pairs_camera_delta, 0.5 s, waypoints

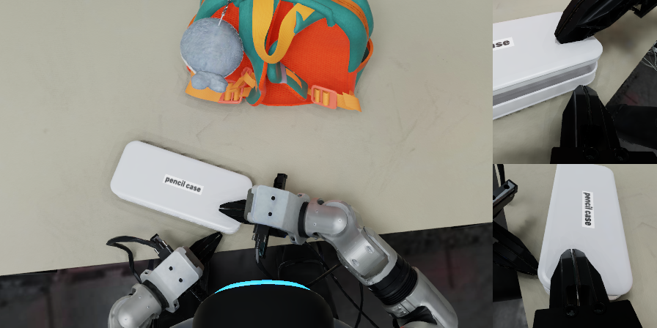R -28 66 869, -89 -8 45, 17 -97 17, 0. L -46 112 894, 66 -58 48, 70 70 -12, 0. Camera 914, 0 -17 -99

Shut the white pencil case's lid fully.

R: position x=-1 y=+5 z=+11 rotation rx=-0.2 ry=+0.3 rz=-0.1 | L: position x=+0 y=+0 z=+0
